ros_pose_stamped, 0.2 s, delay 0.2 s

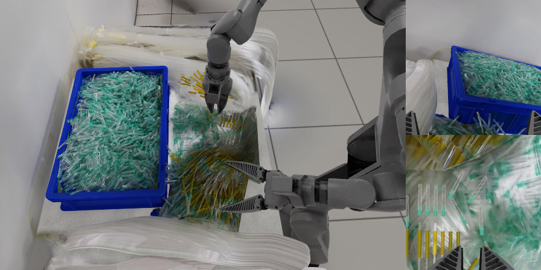R 469 -107 111, 0 0 -100, 100 6 0, 18. L 360 257 244, 94 0 -35, 11 -94 31, 119. Camera 328 649 1068, 14 -55 -83, -97 -25 0
right_pose: {position: {x: 0.4690, y: -0.1073, z: 0.1106}, orientation: {x: 0.687, y: 0.727, z: 0.000, w: 0.001}}
right_gripper: {position: 0.0185}
left_pose: {position: {x: 0.3599, y: 0.2569, z: 0.2444}, orientation: {x: 0.809, y: 0.137, z: 0.564, w: 0.096}}
left_gripper: {position: 0.1193}

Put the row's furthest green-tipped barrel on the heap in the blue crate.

right_pose: {position: {x: 0.4822, y: -0.0852, z: 0.0731}, orientation: {x: 0.665, y: 0.747, z: -0.002, w: 0.000}}
right_gripper: {position: 0.0180}
left_gripper: {position: 0.1192}
